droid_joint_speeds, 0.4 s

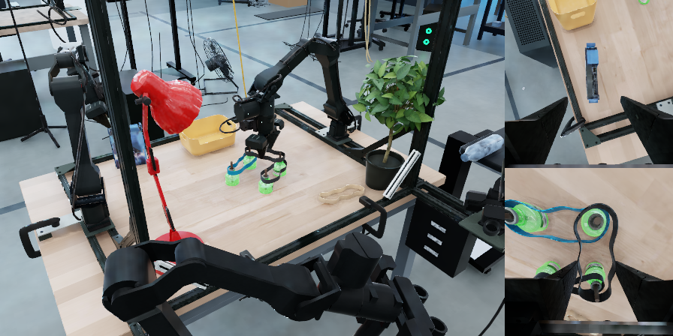R joints 1 109 78 -59 -2 61, -9 -116 74, -2 1 -100, 50 -87 -2, 55. L joints 73 105 95 -81 20 90, 304 308 186, -10 -32 -94, -96 29 1, 79. Camera -1011 598 784, 71 -46 -53, -55 -83 -1

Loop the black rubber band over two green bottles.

[0.00, -0.01, -0.01, 0.01, -0.01, 0.00, 0.08, 0.00, 0.00, 0.00, 0.00, 0.00, 0.00, 0.00]
